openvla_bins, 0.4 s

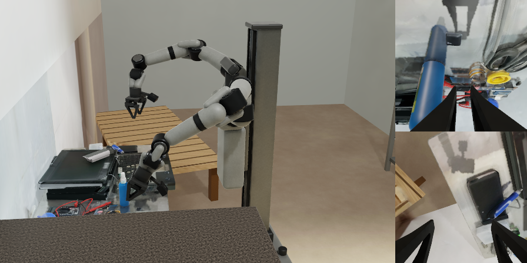R -294 -84 2203, 0 94 34, -27 33 -90, 67. L -248 238 1668, -50 81 31, -2 35 -94, 17. Base. Camera 855, 0 -94 -34

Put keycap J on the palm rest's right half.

128 128 128 128 128 128 193 137 122 141 131 132 130 34 128 128 128
